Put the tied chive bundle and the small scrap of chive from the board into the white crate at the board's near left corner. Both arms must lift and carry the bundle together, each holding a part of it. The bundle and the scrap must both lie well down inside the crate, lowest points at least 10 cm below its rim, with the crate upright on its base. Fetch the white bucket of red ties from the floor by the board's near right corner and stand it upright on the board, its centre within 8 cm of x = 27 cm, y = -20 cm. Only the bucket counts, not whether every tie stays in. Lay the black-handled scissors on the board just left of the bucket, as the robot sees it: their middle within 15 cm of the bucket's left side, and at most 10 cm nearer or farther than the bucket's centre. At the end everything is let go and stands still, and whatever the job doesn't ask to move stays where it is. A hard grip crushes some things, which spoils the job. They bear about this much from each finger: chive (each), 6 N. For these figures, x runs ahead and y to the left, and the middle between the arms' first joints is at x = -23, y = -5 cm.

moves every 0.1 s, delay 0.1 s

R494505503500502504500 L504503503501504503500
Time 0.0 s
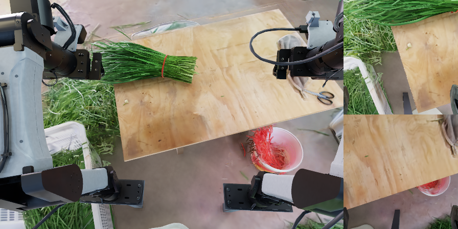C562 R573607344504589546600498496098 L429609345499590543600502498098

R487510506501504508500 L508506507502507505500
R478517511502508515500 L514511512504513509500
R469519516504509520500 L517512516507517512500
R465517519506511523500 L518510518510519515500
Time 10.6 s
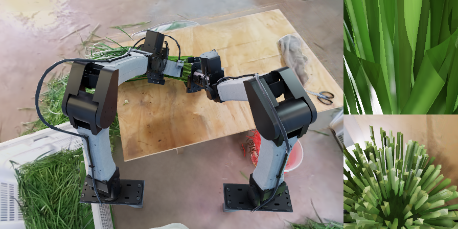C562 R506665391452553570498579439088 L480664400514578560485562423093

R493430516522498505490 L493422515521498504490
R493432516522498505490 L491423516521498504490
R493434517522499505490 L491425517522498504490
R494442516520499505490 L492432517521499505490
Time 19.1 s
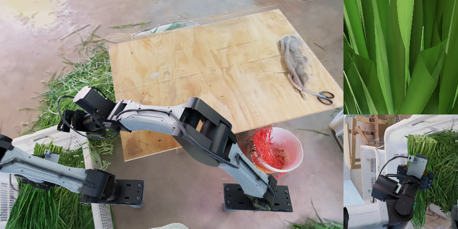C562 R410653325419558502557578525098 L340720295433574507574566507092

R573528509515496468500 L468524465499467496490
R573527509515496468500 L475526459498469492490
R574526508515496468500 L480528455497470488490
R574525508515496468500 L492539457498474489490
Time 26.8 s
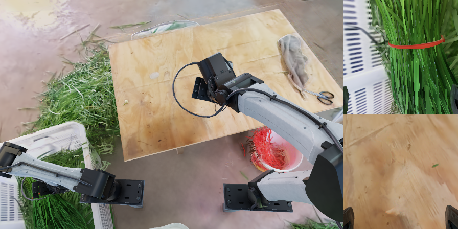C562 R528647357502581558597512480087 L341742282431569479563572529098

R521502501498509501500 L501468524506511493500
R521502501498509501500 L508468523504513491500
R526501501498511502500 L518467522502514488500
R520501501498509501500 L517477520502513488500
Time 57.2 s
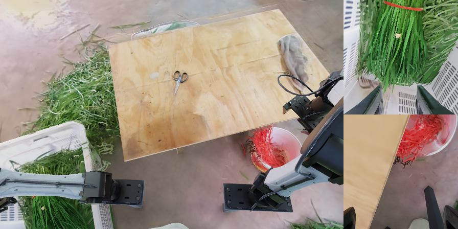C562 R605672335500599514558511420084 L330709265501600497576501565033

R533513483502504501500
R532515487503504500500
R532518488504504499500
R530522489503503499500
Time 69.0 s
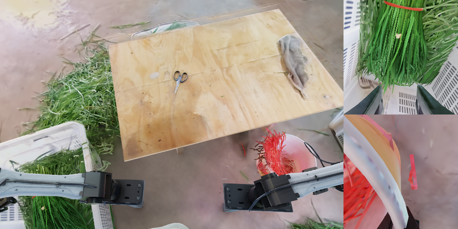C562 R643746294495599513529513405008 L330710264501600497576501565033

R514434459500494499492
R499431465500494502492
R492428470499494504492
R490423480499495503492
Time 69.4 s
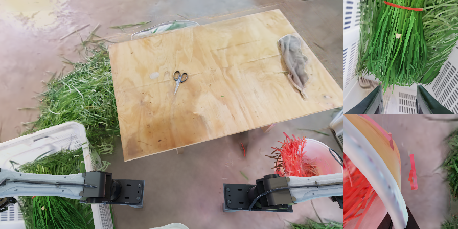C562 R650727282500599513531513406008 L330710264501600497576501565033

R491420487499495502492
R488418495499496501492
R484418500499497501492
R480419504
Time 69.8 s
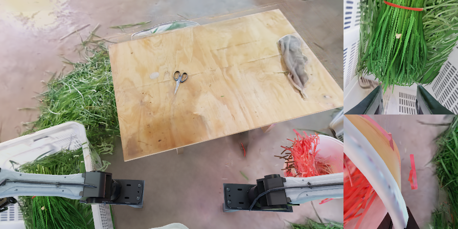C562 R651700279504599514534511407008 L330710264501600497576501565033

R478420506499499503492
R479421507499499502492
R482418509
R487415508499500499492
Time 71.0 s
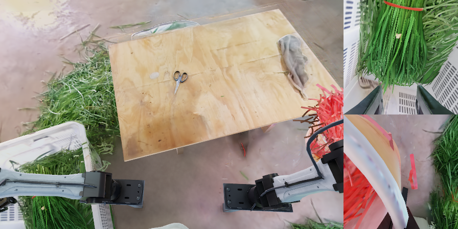C562 R640639291509599515538510408008 L330710264501600497576501565033

R460478524497503501492
R463485524497504500492
R464490523497505500492
R466491523497505500492
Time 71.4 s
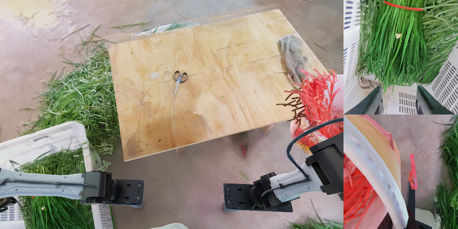C562 R628635302505599513539510409008 L330710264501600497576501565033

R469491524498505499492
R470491525498506498492
R471491525499506497492
R471491525499506497492
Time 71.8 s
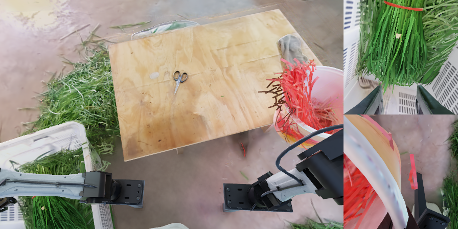C562 R616636312501599511539510409008 L330710264501600497576501565033

R472491524500506496492
R473491525500506496492
R475491526500506496492
R477491527501506495492
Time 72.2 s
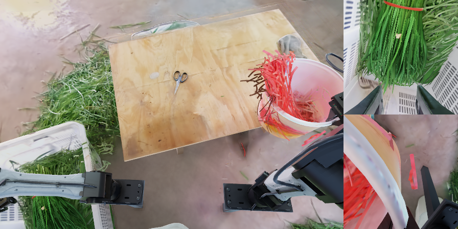C562 R603636322498600509539509408008 L330710264501600497576501565033

R478491527501506495492
R479491528501506495492
R480491530502506495492
R481492533502506495492
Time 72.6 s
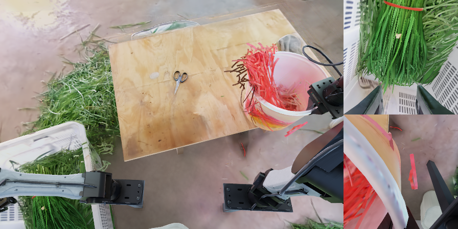C562 R593637329497600507539508408008 L330710264501600497576501565033

R482491536503506494492
R484488538504506494492
R484486540506506493492
R485486541507506493492
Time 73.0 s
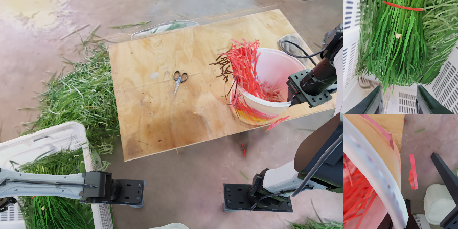C562 R583638337495600503538505408008 L330710264501600497576501565033

R484487542507505493492
R484487543507505494492
R484487545508505494492
R483486545508505494492
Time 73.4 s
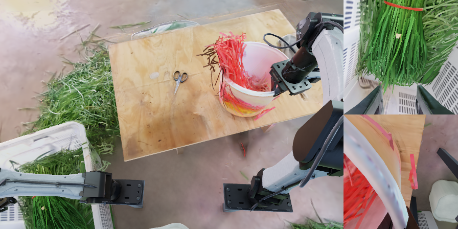C562 R573639347494600501537504407008 L330710264501600497576501565033

R482486544509504494492
R481486544509504494492
R481486544509503495492
R481487544509503495492
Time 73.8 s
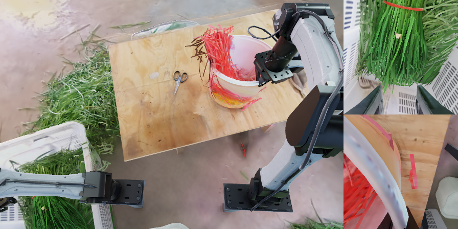C562 R563639357493600501536503407008 L330710264501600497576501565033

R481489544509503495492
R486496537508503495492
R491501531508503495492
R498507523508503495492
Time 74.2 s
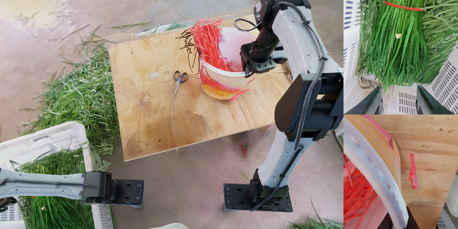C562 R556640365493600502535504406008 L330710264501600497576501565033

R501513521507502495492
R503520519507501495492
R504524516506500495492
R505520514505500495492
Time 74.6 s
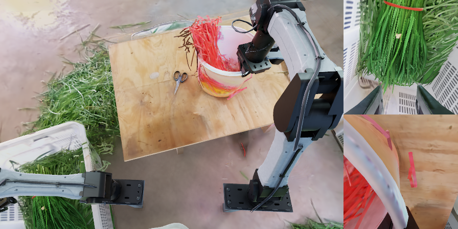C562 R555642366493600506533508406008 L330710264501600497576501565033

R505518516504500495492
R505517517503500495492
R505517517503500495492
R505517517503500495537
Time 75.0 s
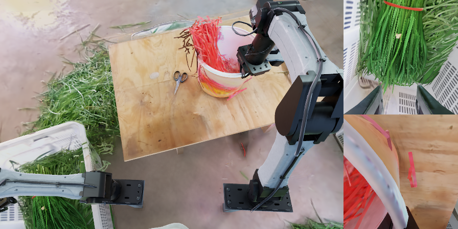C562 R555643366493600506533508406008 L330710264501600497576501565033

R505517517503500495537
R507516516502500494526
R508508508501500493500
R509497502502500493500
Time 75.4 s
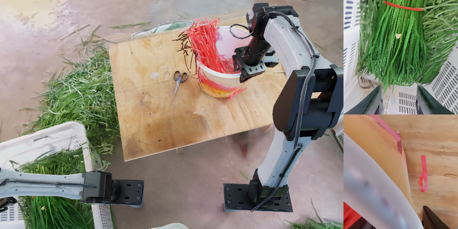C562 R554649371492599508533510406044 L330710264501600497576501565033

R508493498501500494500
R507483495500500496500
R505473493
R504462493
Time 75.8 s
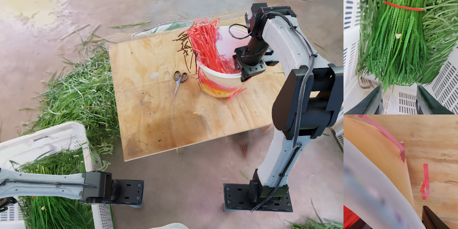C562 R555645371496599510534510406044 L330710264501600497576501565033

R503458491
R503458481503500500500
R504460473505500500500
R504462464510500501500
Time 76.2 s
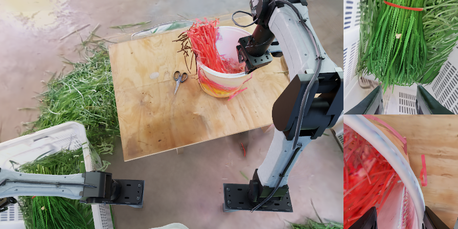C562 R556635369497599513534514407044 L330710264501600497576501565033

R504460458513500501500
R503472470511500501500
R502483489508499501500
R501497502503499500500
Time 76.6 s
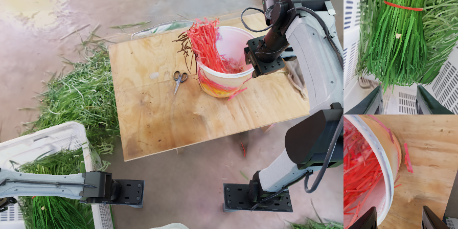C562 R556624358496597525533525409044 L330710264501600497576501565033

R501505504
R501505502
R502504502
R501503501
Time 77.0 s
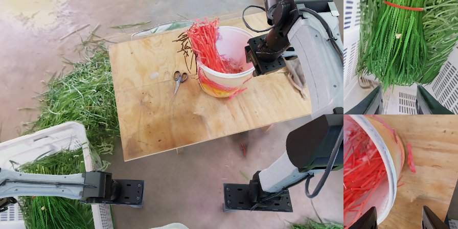C562 R556624359496597525534525409044 L330710264501600497576501565033

R501502501
hold
hold
hold
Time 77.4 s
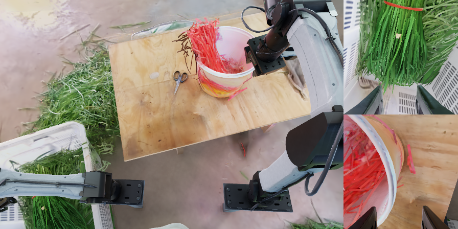C562 R556625359496597524534524409044 L330710264501600497576501565033

hold
hold
hold
hold
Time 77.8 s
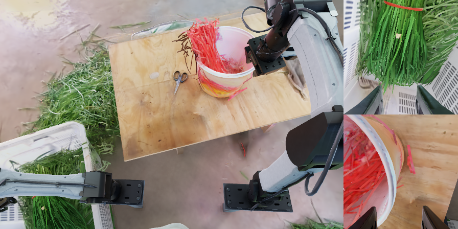C562 R557625359496597524534524409044 L330710264501600497576501565033

hold
hold
hold
hold
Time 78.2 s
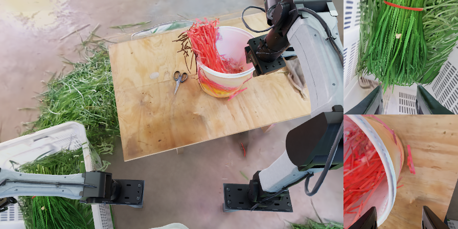C562 R557625359496597524534524409044 L330710264501600497576501565033

hold
hold
hold
hold
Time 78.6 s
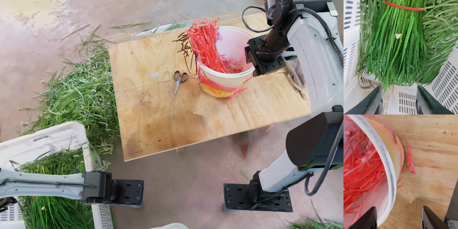C562 R556625359496597524534524409044 L330710264501600497576501565033

done
